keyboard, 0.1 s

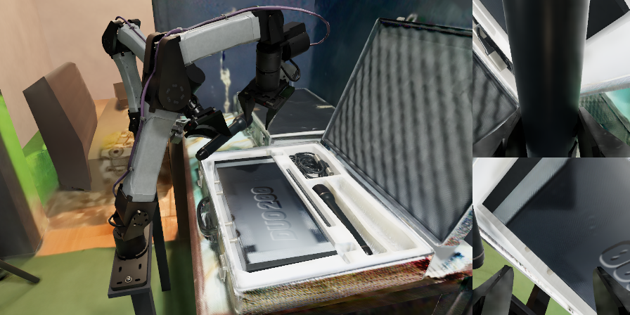R 57 303 772, 3 92 40, 82 21 -53, 56. L -40 393 863, 58 70 -41, -49 71 50, 34. Camera 529, 0 47 88, 100 0 0

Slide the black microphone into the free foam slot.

R> a2 f1 w3 k1 j1 L> d1 s7 e1 l1 x17
